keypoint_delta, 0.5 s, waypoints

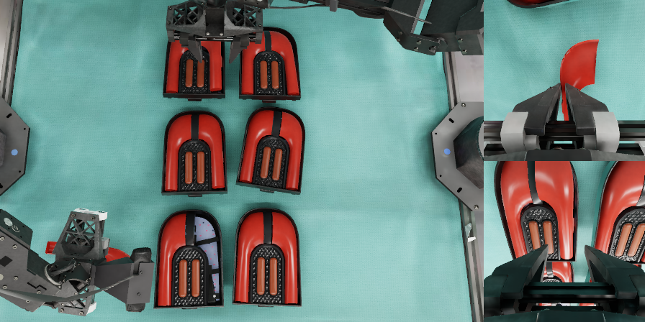R -37 697 356, -3 99 -17, 100 3 -1, 46. L -228 739 21, 4 97 25, -13 25 -96, 4. Camera 791, 1 97 23, 100 -1 0

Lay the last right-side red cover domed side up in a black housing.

R493520557479497516497506516 L500500500500499504499502495
